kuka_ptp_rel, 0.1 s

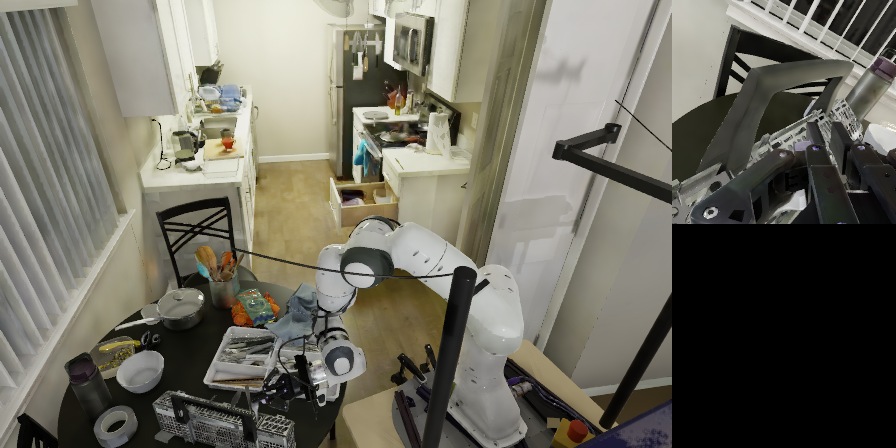R joints 52 56 -1 -123 147 100 -24, 278 555 226, 10 98 -16, 90 -1 44, 13. Camera -521 617 1291, 80 -32 -51, -37 -93 0

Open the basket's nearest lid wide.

PTP_REL {A1 -0.15, A2 -0.13, A3 -0.16, A4 -0.43, A5 -0.20, A6 -0.39, A7 -0.14}
GRIP(21.6)
